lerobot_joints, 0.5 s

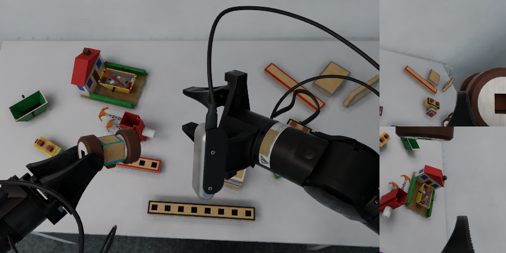R joints 59 73 -85 -8 41 -48, 220 18 421, 56 73 -40, 63 -6 77, 50. L joints -27 28 -53 -21 40 -22, 151 167 418, 74 -65 -15, -43 -64 63, 51. Camera 1 -6 849, 41 6 -91, 1 -100 -6
{"right_j1.pos": 58.6, "right_j2.pos": 72.6, "right_j3.pos": -85.2, "right_j4.pos": -8.3, "right_j5.pos": 41.0, "right_j6.pos": -48.1, "right_grip.pos": 50, "left_j1.pos": -27.3, "left_j2.pos": 27.8, "left_j3.pos": -52.6, "left_j4.pos": -21.4, "left_j5.pos": 39.6, "left_j6.pos": -21.7, "left_grip.pos": 51}

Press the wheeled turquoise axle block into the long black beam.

{"right_j1.pos": 58.6, "right_j2.pos": 70.1, "right_j3.pos": -82.0, "right_j4.pos": 1.6, "right_j5.pos": 42.5, "right_j6.pos": -56.5, "right_grip.pos": 49, "left_j1.pos": -33.8, "left_j2.pos": 23.6, "left_j3.pos": -47.3, "left_j4.pos": -16.4, "left_j5.pos": 36.1, "left_j6.pos": -1.6, "left_grip.pos": 9}
